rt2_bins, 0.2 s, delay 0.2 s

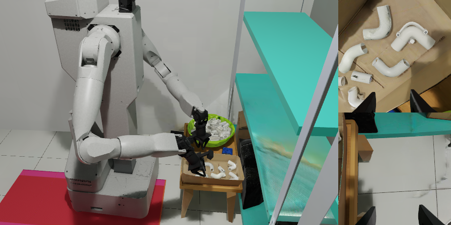R 510 -282 233, 57 0 -82, 1 -100 1, 39. L 485 -37 189, 8 -11 -99, -75 64 -13, 32. Base. Camera 493 -1392 1350, -12 82 -56, 99 14 0

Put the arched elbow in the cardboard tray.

0 128 128 128 128 128 128 143 125 131 133 126 128 126 163 128 128 128
